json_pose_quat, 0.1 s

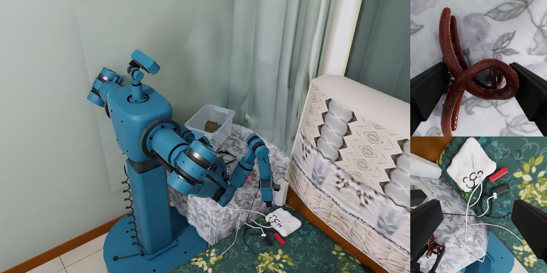R 385 -418 169, 25 -1 -97, -66 -73 -16, 72. L 360 -134 26, 20 -28 -94, -81 -59 0, 60. Camera -543 -1209 1314, 48 67 -56, 81 -59 0
{"right": {"position": [0.385, -0.418, 0.169], "rotation": [0.042, -0.924, 0.362, -0.118], "gripper": 0.072}, "left": {"position": [0.360, -0.134, 0.026], "rotation": [0.079, 0.877, -0.448, 0.157], "gripper": 0.060}}

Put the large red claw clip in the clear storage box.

{"right": {"rotation": [0.042, -0.924, 0.362, -0.119]}, "left": {"position": [0.359, -0.135, 0.036], "rotation": [0.081, 0.876, -0.449, 0.155], "gripper": 0.020}}
